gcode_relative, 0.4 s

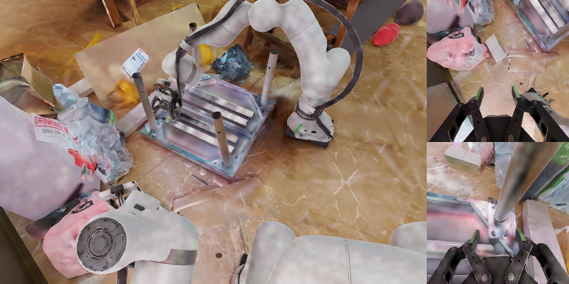R 644 -96 43, 12 79 -60, 98 -1 19, 86. L 338 419 338, 21 -20 -96, -67 -74 0, 68. Camera 100 490 1024, 22 -50 -84, -92 -40 0

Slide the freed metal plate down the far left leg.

T1 G91 G1 X0.7 Y-0.1 Z0.1
T2 G91 G1 X0.0 Y0.0 Z0.0 A0.0 B0.0 C0.0 S69.3
